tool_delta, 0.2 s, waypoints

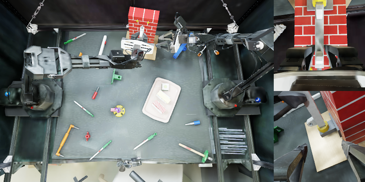R 124 768 449, -89 41 21, 36 35 86, 53. L 31 723 463, 17 48 86, -98 -1 20, 18. Camera 877, 1 97 23, 100 -1 0

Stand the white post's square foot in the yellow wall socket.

R500500500500500500499 L511500506500500501482
